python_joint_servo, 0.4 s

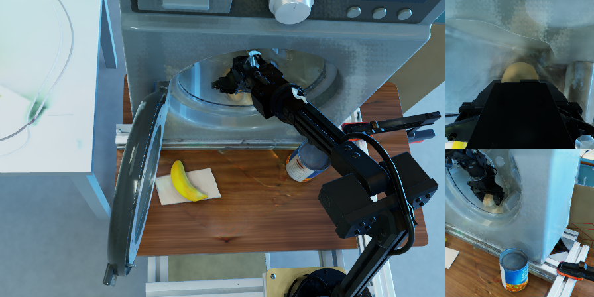R joints 21 19 17 -8 31 18, 375 122 127, 42 7 -90, 16 -99 0, 38. Camera -2 250 817, 34 -14 -93, -3 -99 13
arm.servo_j([0.360, 0.334, 0.292, -0.143, 0.539, 0.311])
arm.gripper.move(0.038)

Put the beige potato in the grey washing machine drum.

arm.servo_j([0.360, 0.334, 0.291, -0.143, 0.536, 0.310])
arm.gripper.move(0.051)
